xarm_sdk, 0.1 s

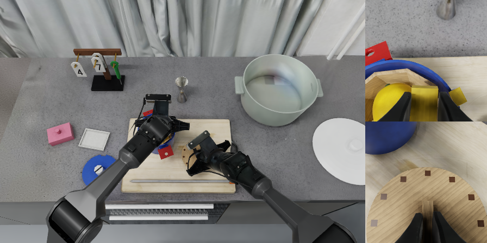R 327 -48 61, 47 37 -80, 62 -78 1, 10. L 410 63 131, 56 -4 -83, -8 -100 -1, 21. Camera 3 -2 870, 48 1 -87, 0 -100 -1
right.set_servo_cartesian([326.5, -47.9, 60.8, 179.6, -36.8, 38.8])
right.set_gripper_position(83)
left.set_servo_cartesian([410.3, 63.1, 130.9, -179.6, -34.3, -4.6])
left.set_gripper_position(182)

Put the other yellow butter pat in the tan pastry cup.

right.set_servo_cartesian([326.3, -47.7, 60.7, 179.6, -36.8, 38.8])
right.set_gripper_position(42)
left.set_servo_cartesian([410.4, 63.1, 130.0, -179.6, -34.3, -4.6])
left.set_gripper_position(311)
